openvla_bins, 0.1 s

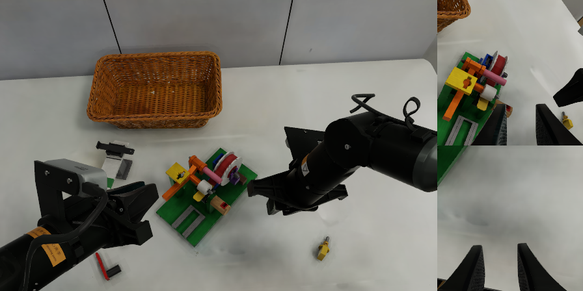R 104 105 596, -29 51 81, 95 8 29, 21. L -103 65 471, 58 -35 74, 80 4 -60, 19. Camera 684, 0 -52 -85

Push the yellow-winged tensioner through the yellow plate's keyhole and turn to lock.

136 136 129 127 141 137 56 128 132 120 121 134 124 47
